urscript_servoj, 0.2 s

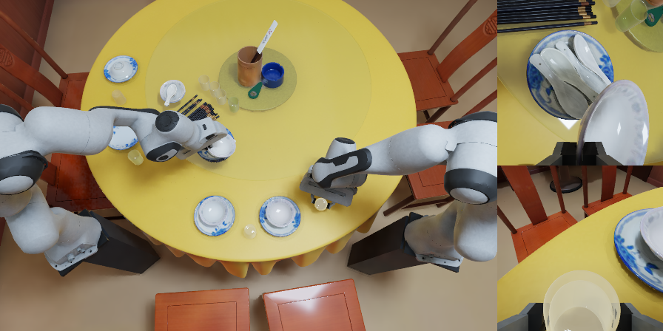R joints -3 18 -3 -143 60 137 -101, 121 -271 64, -56 17 -81, 37 93 -7, 47. L joints -6 11 -5 -134 3 164 -40, 295 166 205, 17 -29 -94, 36 -87 34, 4. Camera -225 -5 1264, 39 2 -92, 1 -100 -1
servoj([-0.0466, 0.3224, -0.0473, -2.4948, 1.0437, 2.3920, -1.7628]) # right
rq_move(102) # right
servoj([-0.1090, 0.1910, -0.0909, -2.3386, 0.0511, 2.8698, -0.6932]) # left
rq_move(242) # left

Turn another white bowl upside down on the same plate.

servoj([-0.1281, 0.3719, -0.0433, -2.4298, 1.1225, 2.2551, -1.9070]) # right
rq_move(136) # right
servoj([-0.1928, 0.2848, -0.0437, -2.2453, 0.1207, 2.9074, -0.8366]) # left
rq_move(255) # left
